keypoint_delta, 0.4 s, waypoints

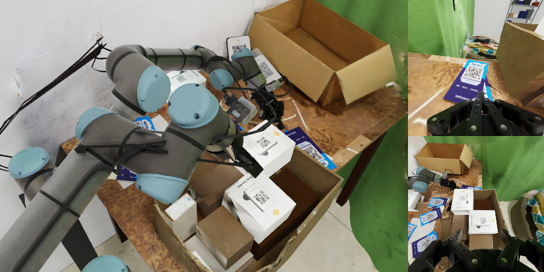R 87 694 518, 35 88 31, 65 1 -76, 88. L 295 1060 943, 50 64 -59, -71 -8 -70, 0. Camera 1126, 0 76 65, 100 0 0

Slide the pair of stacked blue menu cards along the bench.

L584552401448478459448474441
